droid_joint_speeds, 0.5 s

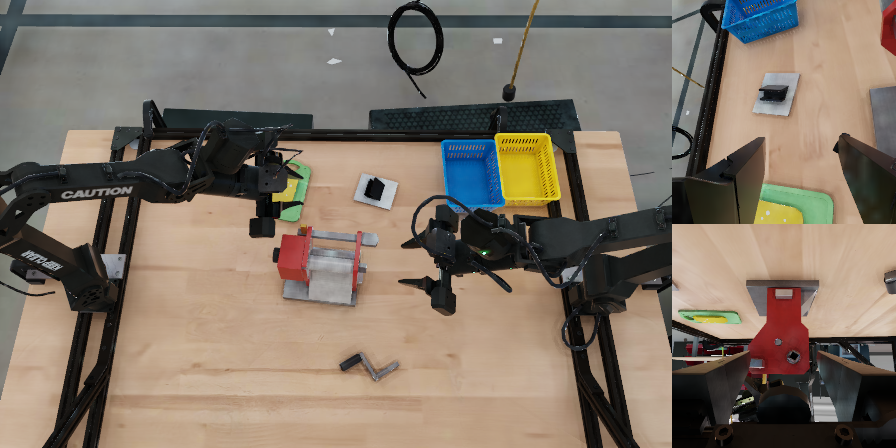R joints -4 70 29 5 1 2, 32 -111 126, 9 81 -58, -99 11 0, 61. L joints 27 83 50 -7 8 33, 158 82 157, 21 -74 -64, -94 1 -33, 40. Camera -297 2 1028, 41 1 -91, 1 -100 -1

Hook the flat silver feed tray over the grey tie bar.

[-0.23, 0.27, 0.27, -0.18, -0.07, -0.12, 0.22, 0.00, 0.00, 0.00, 0.00, 0.00, 0.00, 0.49]
